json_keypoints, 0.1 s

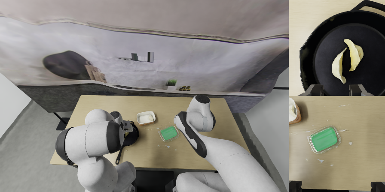R 333 -220 308, 0 0 -100, 0 -100 0, 78. L 364 264 90, 0 0 -100, 11 -99 0, 31. Camera -63 55 1083, 64 2 -77, 2 -100 -1
{"right": {"points": [333.1, -220.3, 428.1, 333.3, -171.0, 308.2, 333.5, -269.0, 307.9]}, "left": {"points": [364.2, 264.1, 209.8, 366.9, 238.5, 89.8, 361.1, 289.1, 89.7]}}

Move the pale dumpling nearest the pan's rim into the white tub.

{"left": {"points": [368.1, 264.1, 201.0, 370.6, 237.9, 81.0, 365.5, 290.0, 80.9]}}
